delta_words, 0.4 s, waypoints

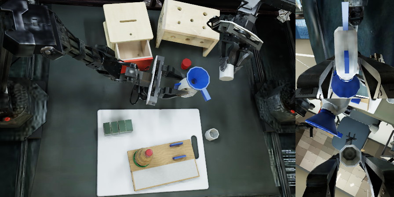R 322 594 306, -30 51 -81, 88 48 -2, 35. L 237 697 290, 99 0 -16, 16 0 99, 33. Camera 863, 16 93 33, 99 -17 0

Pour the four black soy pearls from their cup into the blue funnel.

R right 23 down 50 away 6 tipaway 21 ccw 2 tipleft 1 close 11 L right 0 close 12
